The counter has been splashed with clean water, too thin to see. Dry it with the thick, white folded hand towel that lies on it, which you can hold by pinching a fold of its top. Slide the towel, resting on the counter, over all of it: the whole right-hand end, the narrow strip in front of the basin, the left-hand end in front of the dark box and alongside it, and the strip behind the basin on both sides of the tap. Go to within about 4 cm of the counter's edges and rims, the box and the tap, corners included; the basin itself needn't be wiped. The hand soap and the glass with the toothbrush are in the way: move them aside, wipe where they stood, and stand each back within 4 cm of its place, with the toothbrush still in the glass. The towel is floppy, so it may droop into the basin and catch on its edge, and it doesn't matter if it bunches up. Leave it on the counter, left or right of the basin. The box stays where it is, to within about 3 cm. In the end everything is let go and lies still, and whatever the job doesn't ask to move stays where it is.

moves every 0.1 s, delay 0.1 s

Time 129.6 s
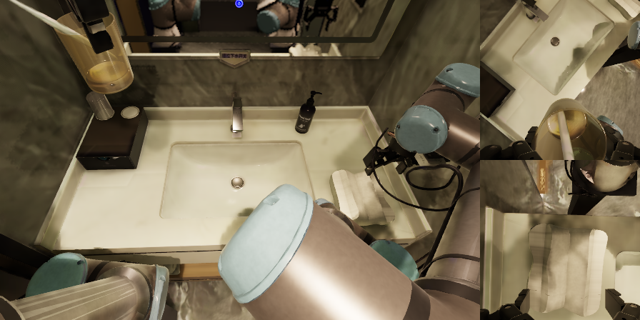C553 R605645346501600500400501494087 L452545332501600500566500425072

L477564557
L470580563
L462596566
L455610564
L463589547
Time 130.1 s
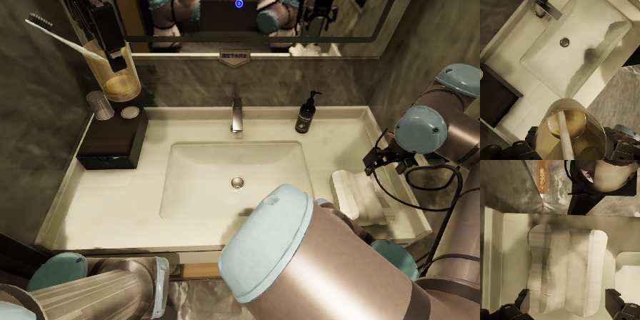C553 R605646345501600500400501494087 L446565349501600500566500425072

L458598541
L454608534
L448624528
L458601519
L457609510
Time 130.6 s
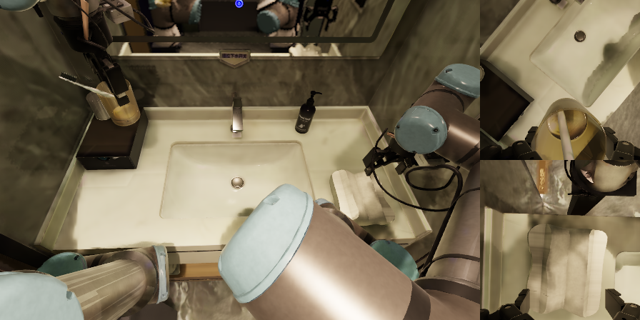C553 R605646345500600500400500494087 L432597362501600500566500425072

L457613501
L456623491
L466598490
L469599482
L473596476
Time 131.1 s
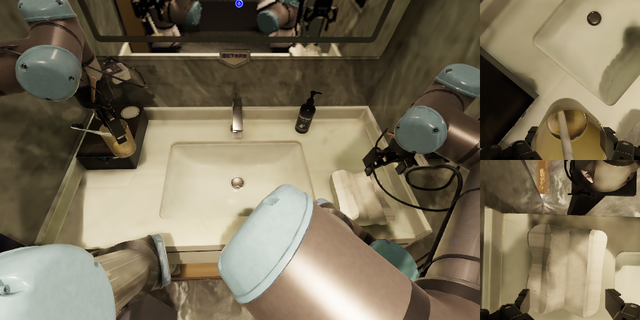C553 R605646345500600500400500494087 L420630363501600500566500425072

L476597470
L480593466
L485583466
L490568469
L494549476
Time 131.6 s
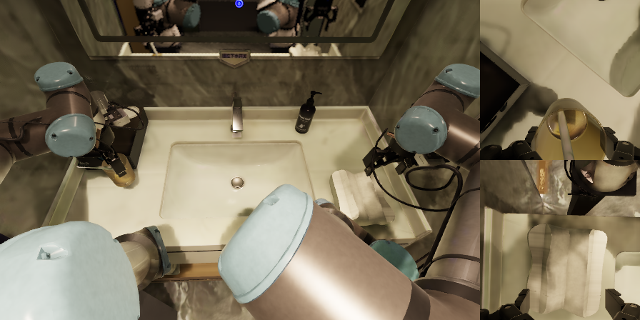C553 R605646345500600500400500494087 L413658355501600500566500425072

L497531484
L498518490
L499509495
L499504498
hold
